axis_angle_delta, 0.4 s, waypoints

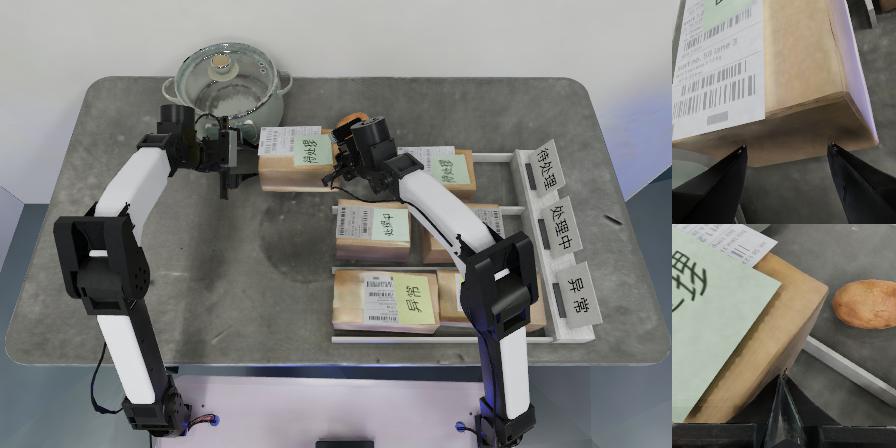R 519 -4 122, 57 40 -71, 57 -82 0, 0. L 511 185 118, 35 -70 -63, -88 0 -48, 50. Camera -15 0 902, 44 1 -90, 3 -100 0

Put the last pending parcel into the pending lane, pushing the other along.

right position: -1.4 0.5 -3.4; rotation: 0.58 -0.07 0.81 9.3
left position: -0.4 -5.8 -3.3; rotation: -0.79 -0.14 -0.59 5.8; gripper: 5.0
